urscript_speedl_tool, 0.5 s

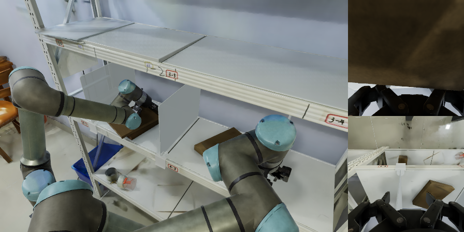R 283 562 452, 24 89 39, -84 -1 54, 88. L -107 755 1080, 42 77 48, -75 0 66, 88. Camera 778, 0 60 80, 100 0 0

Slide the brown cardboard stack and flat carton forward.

speedl(in_tool([0.000, 0.000, 0.000, 0.00, 0.00, 0.00]), a=5) # right
rq_move(0) # right
speedl(in_tool([0.036, 0.002, -0.030, -0.01, 0.00, -0.02]), a=5) # left
rq_move(0) # left
